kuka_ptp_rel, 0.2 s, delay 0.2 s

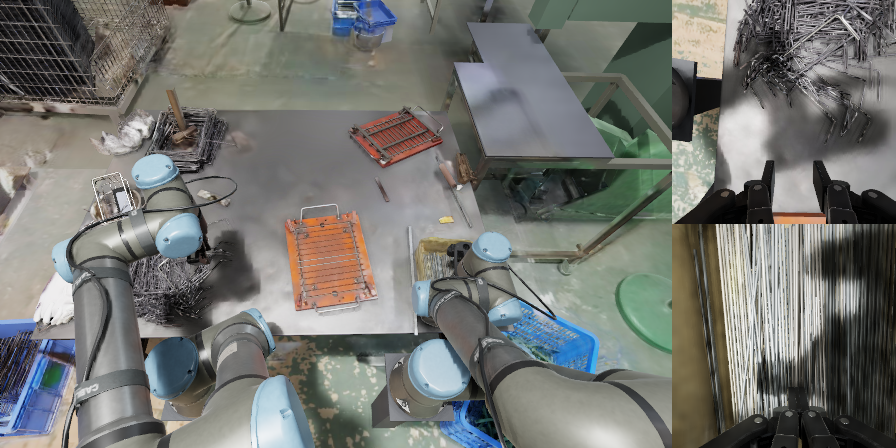R joints -88 -69 -156 -43 91 5, 236 -405 19, 4 -1 -100, -6 -100 0, 2. L joints -62 -54 -133 -84 89 -72, 275 271 194, 1 0 -100, 99 16 1, 36. Camera -166 -45 980, 57 -2 -82, 0 -100 2

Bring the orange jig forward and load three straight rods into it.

R: PTP_REL {A1 2.11, A2 4.73, A3 4.76, A4 -9.57, A5 -0.03, A6 1.39}
R: GRIP(0.2)
L: GRIP(35.9)
